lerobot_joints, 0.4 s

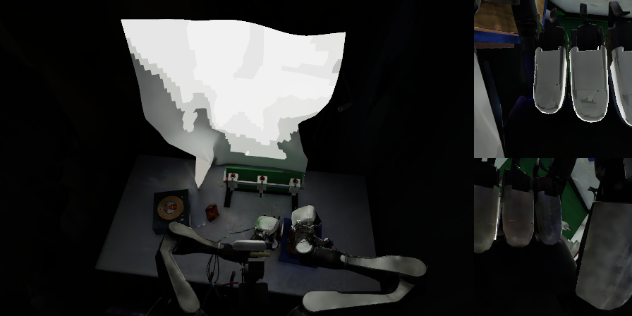R joints -23 -37 14 -82 -68 13, 305 -246 172, 2 13 -99, -100 9 -1, 21, tips 44 96 68, 47 49 74, 26 76 7, 41 75 -7, 54 72 -21. L joints 36 -100 58 -67 -60 111, 324 -147 34, -18 -85 -50, 98 -21 0, 24, tips 46 -95 67, 45 -45 70, 25 -71 7, 30 -78 -17, 50 -69 -22. Camera -93 22 1288, 56 0 -83, -2 -100 -2
{"right_j1.pos": -23.5, "right_j2.pos": -37.3, "right_j3.pos": 14.5, "right_j4.pos": -82.3, "right_j5.pos": -67.7, "right_j6.pos": 12.8, "right_grip.pos": 22, "right_thumb_x.pos": 44.0, "right_thumb_y.pos": 95.9, "right_thumb_z.pos": 68.2, "right_index_x.pos": 46.5, "right_index_y.pos": 48.7, "right_index_z.pos": 74.2, "right_middle_x.pos": 26.1, "right_middle_y.pos": 75.7, "right_middle_z.pos": 6.5, "right_ring_x.pos": 40.7, "right_ring_y.pos": 74.5, "right_ring_z.pos": -7.5, "right_little_x.pos": 54.3, "right_little_y.pos": 72.2, "right_little_z.pos": -21.3, "left_j1.pos": 36.5, "left_j2.pos": -100.1, "left_j3.pos": 57.5, "left_j4.pos": -66.5, "left_j5.pos": -60.2, "left_j6.pos": 111.4, "left_grip.pos": 26, "left_thumb_x.pos": 46.1, "left_thumb_y.pos": -95.2, "left_thumb_z.pos": 66.6, "left_index_x.pos": 44.6, "left_index_y.pos": -44.7, "left_index_z.pos": 69.6, "left_middle_x.pos": 25.4, "left_middle_y.pos": -71.1, "left_middle_z.pos": 6.6, "left_ring_x.pos": 30.1, "left_ring_y.pos": -77.9, "left_ring_z.pos": -17.5, "left_little_x.pos": 50.5, "left_little_y.pos": -69.0, "left_little_z.pos": -21.5}

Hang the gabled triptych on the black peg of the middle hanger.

{"right_j1.pos": -23.5, "right_j2.pos": -37.3, "right_j3.pos": 14.5, "right_j4.pos": -82.3, "right_j5.pos": -67.7, "right_j6.pos": 12.8, "right_grip.pos": 29, "right_thumb_x.pos": 44.0, "right_thumb_y.pos": 95.1, "right_thumb_z.pos": 67.9, "right_index_x.pos": 46.5, "right_index_y.pos": 49.0, "right_index_z.pos": 74.1, "right_middle_x.pos": 26.0, "right_middle_y.pos": 75.7, "right_middle_z.pos": 6.5, "right_ring_x.pos": 40.7, "right_ring_y.pos": 74.5, "right_ring_z.pos": -7.5, "right_little_x.pos": 54.4, "right_little_y.pos": 72.2, "right_little_z.pos": -21.2, "left_j1.pos": 37.4, "left_j2.pos": -90.4, "left_j3.pos": 51.7, "left_j4.pos": -59.1, "left_j5.pos": -53.6, "left_j6.pos": 106.5, "left_grip.pos": 32, "left_thumb_x.pos": 46.1, "left_thumb_y.pos": -95.2, "left_thumb_z.pos": 66.6, "left_index_x.pos": 44.6, "left_index_y.pos": -44.7, "left_index_z.pos": 69.6, "left_middle_x.pos": 25.4, "left_middle_y.pos": -71.1, "left_middle_z.pos": 6.6, "left_ring_x.pos": 30.0, "left_ring_y.pos": -77.8, "left_ring_z.pos": -17.6, "left_little_x.pos": 50.4, "left_little_y.pos": -69.0, "left_little_z.pos": -21.6}
